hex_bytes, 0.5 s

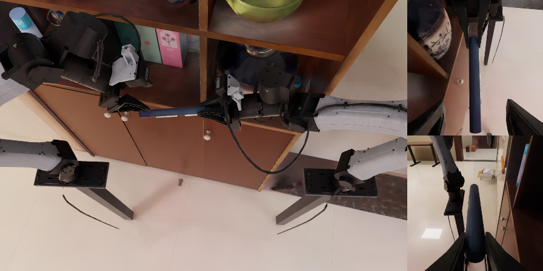R 1 684 360, -97 23 2, 3 1 100, 20. L -130 614 360, 74 68 0, -3 3 -100, 60. Camera 918, 0 92 39, 100 0 0

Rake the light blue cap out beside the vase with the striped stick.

76663264C5275AF978FFE5DB66F67FB5A8FB6BC3AE
